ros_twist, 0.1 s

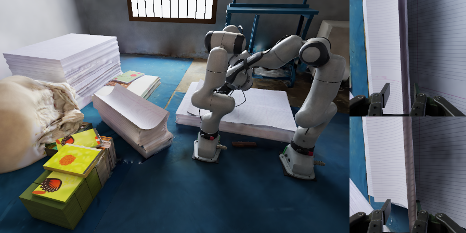R 269 279 196, 2 54 -84, -2 -84 -55, 44. L 512 269 208, 4 54 -84, -4 -84 -55, 44. Camera -1055 219 938, 80 21 -56, 25 -97 -1

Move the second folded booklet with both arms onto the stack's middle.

right_twist: {linear: {x: -0.010, y: -0.033, z: 0.057}, angular: {x: 0.00, y: 0.00, z: 0.00}}
right_gripper: {position: 0.044}
left_twist: {linear: {x: 0.014, y: 0.228, z: 0.167}, angular: {x: -0.01, y: 0.02, z: 0.01}}
left_gripper: {position: 0.044}
